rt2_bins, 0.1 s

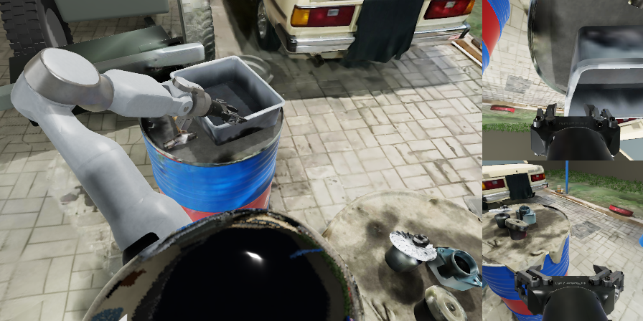R 297 -474 168, 77 30 -57, 36 -93 -1, 102. L 446 654 149, 78 5 -62, -1 100 6, 55. Camera -20 -39 866, 37 54 -75, 83 -56 0

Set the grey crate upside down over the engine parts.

0 128 128 128 128 128 128 0 128 128 127 128 128 128 115
